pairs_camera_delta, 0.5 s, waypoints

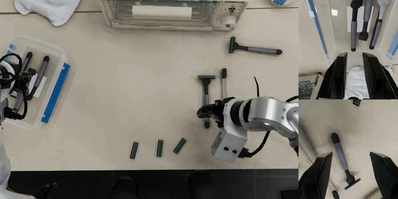R 131 38 787, -42 10 90, -87 -32 -37, 47. L -269 -51 780, 14 -9 99, -94 -34 10, 20. Camera 842, -4 -17 -99

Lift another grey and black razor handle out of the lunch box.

R: position x=-22 y=+10 z=-8 rotation rx=-14.3 ry=-16.8 rz=+30.5 grip=+1 | L: position x=+0 y=+0 z=+0 grip=-1
